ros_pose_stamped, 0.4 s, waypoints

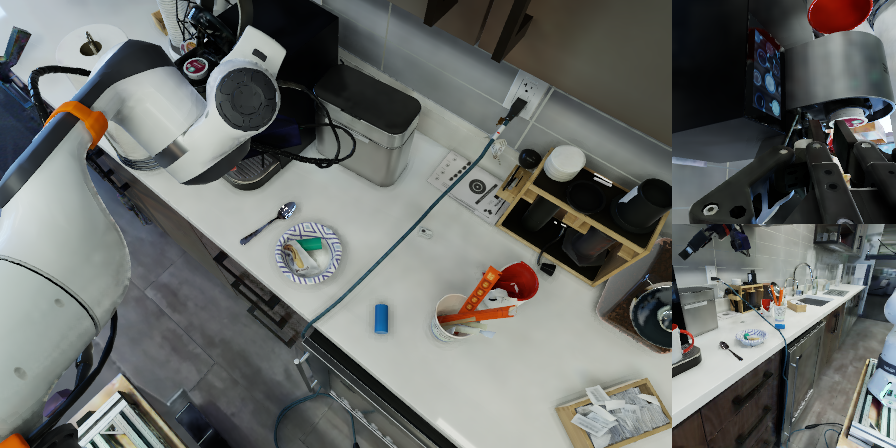R 631 354 357, 35 67 -66, -87 49 2, 14. Camera 323 -171 944, 34 30 -89, 67 -75 0
pose: {position: {x: 0.6311, y: 0.3536, z: 0.3569}, orientation: {x: -0.456, y: 0.788, z: 0.219, w: 0.352}}
gripper: {position: 0.0143}

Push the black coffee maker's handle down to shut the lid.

pose: {position: {x: 0.7007, y: 0.3555, z: 0.3961}, orientation: {x: -0.438, y: 0.734, z: 0.268, w: 0.444}}
gripper: {position: 0.0004}
